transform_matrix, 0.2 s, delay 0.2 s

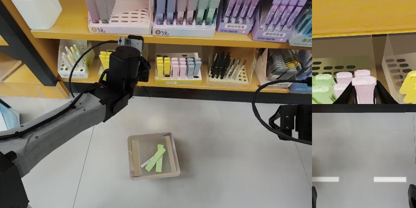R 275 -317 309, 49 2 -87, 2 -100 -1, 98. L 518 75 240, 94 -5 -33, -6 -100 -1, 21. Camera 74 -18 678, 53 4 -85, 7 -100 0
right matrix: 0.874 0.024 0.486 0.275 0.018 -1.000 0.016 -0.317 0.486 -0.005 -0.874 0.309; gripper: 0.098
left matrix: 0.331 -0.057 0.942 0.518 -0.025 -0.998 -0.052 0.075 0.943 -0.006 -0.332 0.240; gripper: 0.021

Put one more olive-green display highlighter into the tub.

left matrix: 0.313 -0.056 0.948 0.516 -0.020 -0.998 -0.053 0.076 0.949 -0.003 -0.314 0.250; gripper: 0.014
